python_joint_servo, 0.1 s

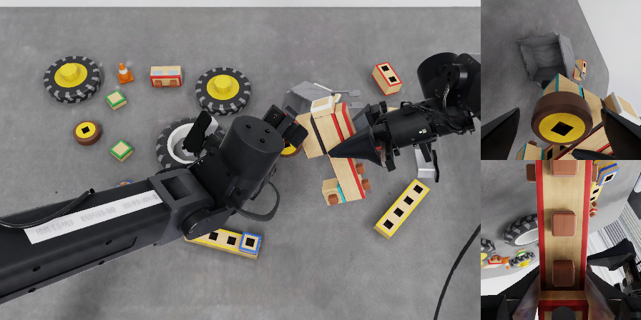R joints 1 112 88 -68 -58 117, 358 -147 157, -3 85 -52, -88 23 42, 31. L joints -52 99 69 -2 -19 -85, 352 -59 182, 74 -44 -51, 28 -48 83, 71. Camera -3 2 716, 51 0 -86, 1 -100 1
right.servo_j([0.025, 1.952, 1.535, -1.187, -1.014, 2.048])
right.gripper.move(0.031)
left.servo_j([-0.907, 1.720, 1.205, -0.034, -0.329, -1.482])
left.gripper.move(0.071)

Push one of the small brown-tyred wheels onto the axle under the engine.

right.gripper.move(0.000)
left.servo_j([-0.919, 1.642, 1.169, -0.088, -0.339, -1.476])
left.gripper.move(0.060)
